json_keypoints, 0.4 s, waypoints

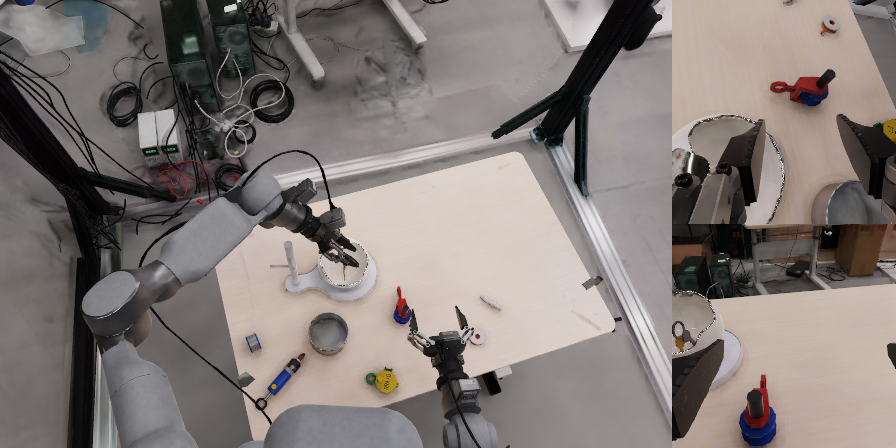R 422 -213 186, 95 13 -27, 14 -99 2, 100. L 534 -23 192, -15 -70 -70, -92 -15 35, 46. Camera 35 15 1315, 46 1 -89, 6 -100 2
{"right": {"points": [307.2, -229.0, 218.4, 413.1, -153.3, 185.4, 430.4, -272.4, 187.5]}, "left": {"points": [551.3, 60.4, 276.5, 503.2, -28.5, 204.0, 564.2, -18.4, 181.0]}}

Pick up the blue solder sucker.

{"left": {"points": [408.2, 76.6, 268.9, 376.7, 1.0, 174.5, 438.9, 28.1, 157.9]}}
